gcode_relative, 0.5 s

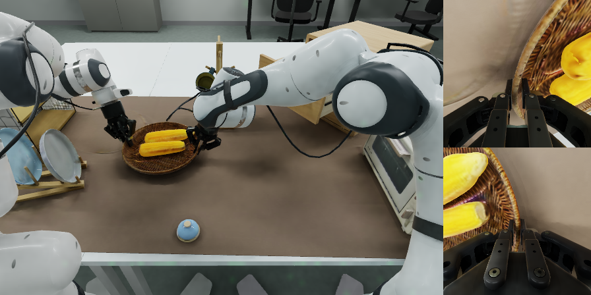R 518 110 35, 2 38 -93, -13 -92 -38, 12. L 554 378 36, -32 -28 -91, -13 -93 34, 15. Camera -191 6 671, 75 1 -66, 2 -100 0

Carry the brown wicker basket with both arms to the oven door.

T1 G91 G1 X-0.4 Y-0.3 Z73.5 A-0.1 B0.0 C-0.2 S0.1
T2 G91 G1 X-0.1 Y-0.1 Z73.1 A0.0 B0.3 C-0.1 S0.5
